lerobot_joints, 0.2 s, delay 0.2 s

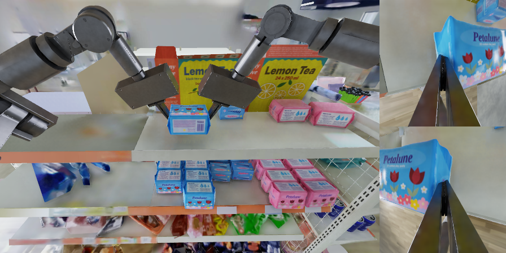R joints 26 80 0 -68 109 77 57, 543 -71 457, 28 37 -89, 12 -93 -35, 0. L joints -21 84 -19 -79 -94 89 -75, 544 77 460, 30 -36 -88, -9 -93 35, 0. Torso joints 397. Base. Head 0 33. Camera 55 0 733, 84 0 -55, 0 -100 0
{"right_j1.pos": 26.3, "right_j2.pos": 80.1, "right_j3.pos": 0.5, "right_j4.pos": -68.1, "right_j5.pos": 108.7, "right_j6.pos": 76.8, "right_j7.pos": 56.9, "right_grip.pos": 0, "left_j1.pos": -20.5, "left_j2.pos": 83.8, "left_j3.pos": -18.8, "left_j4.pos": -79.0, "left_j5.pos": -94.4, "left_j6.pos": 88.8, "left_j7.pos": -75.3, "left_grip.pos": 0, "t1.pos": 397.4, "forward.pos": 0.0, "left.pos": 0.0, "turn_left.pos": 0.0, "pan.pos": 0.0, "tilt.pos": 33.1}

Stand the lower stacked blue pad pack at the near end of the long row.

{"right_j1.pos": 26.3, "right_j2.pos": 80.1, "right_j3.pos": 0.5, "right_j4.pos": -68.1, "right_j5.pos": 108.7, "right_j6.pos": 76.8, "right_j7.pos": 56.9, "right_grip.pos": 0, "left_j1.pos": -20.5, "left_j2.pos": 83.8, "left_j3.pos": -18.8, "left_j4.pos": -79.0, "left_j5.pos": -94.4, "left_j6.pos": 88.8, "left_j7.pos": -75.3, "left_grip.pos": 0, "t1.pos": 397.4, "forward.pos": -17.6, "left.pos": 10.1, "turn_left.pos": 0.0, "pan.pos": 0.0, "tilt.pos": 33.0}
